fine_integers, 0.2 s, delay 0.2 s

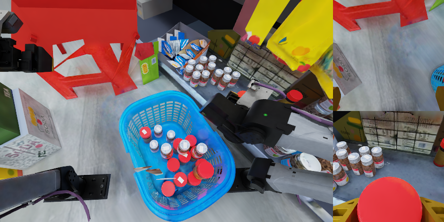R 234 -270 318, 77 -53 -36, -58 -82 -2, 51. L 277 351 435, 47 0 -88, -2 -100 -1, 93. Camera -13 8 694, 49 -4 -87, -4 -100 2
23440,-26954,31820,22337,-7295,15504,5051,27701,35051,43494,-30425,292,-7652,9300

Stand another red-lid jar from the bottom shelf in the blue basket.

22617,-15504,35778,25198,-1270,17585,884,27690,35067,43505,-30424,282,-7656,9300
